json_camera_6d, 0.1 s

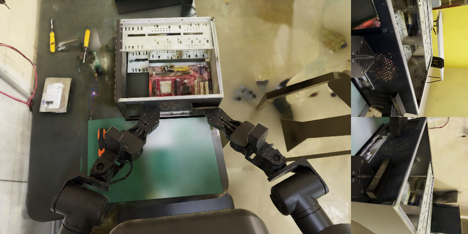R 106 -19 765, -68 -56 48, 71 -67 23, 0. L -63 -12 754, 50 -67 55, 85 50 -17, 0. Camera 817, 0 -32 -95
{"right": {"position": [0.106, -0.019, 0.765], "rotation": [-0.196, -0.497, -0.845, 0.710, -0.666, 0.227], "gripper": 0.000}, "left": {"position": [-0.063, -0.012, 0.754], "rotation": [0.157, -0.555, -0.817, 0.851, 0.496, -0.174], "gripper": 0.000}}

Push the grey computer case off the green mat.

{"right": {"position": [0.107, -0.027, 0.766], "rotation": [-0.201, -0.495, -0.845, 0.709, -0.669, 0.223], "gripper": 0.001}, "left": {"position": [-0.063, -0.018, 0.756], "rotation": [0.159, -0.564, -0.810, 0.855, 0.489, -0.173], "gripper": 0.000}}
